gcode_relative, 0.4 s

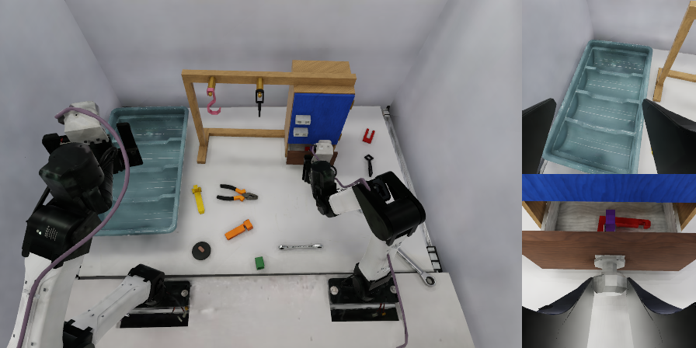R 416 -195 62, 94 -1 -34, -2 -100 0, 33. L 232 330 436, 95 28 -15, 27 -96 -8, 93. Camera -167 10 942, 53 -2 -85, -2 -100 1

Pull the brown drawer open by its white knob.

T1 G91 G1 X-33.2 Y1.3 Z0.1 A0.0 B0.0 C0.0 S0.0
